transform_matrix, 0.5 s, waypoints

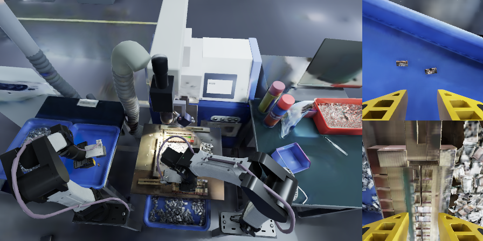R 132 -47 72, -1 -2 -100, 100 1 -1, 27. L 217 392 47, 18 -15 -97, -92 -37 -11, 27. Camera -85 -30 872, 55 3 -84, 7 -100 1
right matrix: -0.006 1.000 -0.007 0.132 1.000 0.006 -0.016 -0.047 -0.016 -0.007 -1.000 0.072; gripper: 0.027
left matrix: 0.341 -0.923 0.178 0.217 -0.917 -0.368 -0.154 0.392 0.208 -0.111 -0.972 0.047; gripper: 0.027

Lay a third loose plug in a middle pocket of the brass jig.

right matrix: 0.097 0.995 0.018 0.166 0.995 -0.097 0.026 -0.025 0.028 0.016 -0.999 0.104
left matrix: 0.341 -0.923 0.178 0.217 -0.917 -0.369 -0.155 0.392 0.209 -0.111 -0.972 0.047; gripper: 0.026
